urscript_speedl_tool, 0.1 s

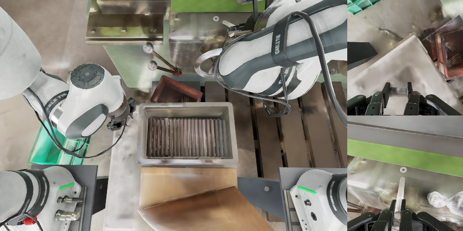R 193 488 432, -15 74 65, 97 -1 23, 13. L -196 700 191, -2 100 -1, 59 2 81, 32. Camera 723, -2 96 29, 100 2 0

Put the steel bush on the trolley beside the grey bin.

speedl(in_tool([0.000, 0.000, 0.000, 0.00, 0.00, 0.00]), a=5) # right
rq_move(254) # right
speedl(in_tool([-0.001, 0.007, 0.000, 0.00, 0.00, 0.00]), a=5) # left
rq_move(255) # left
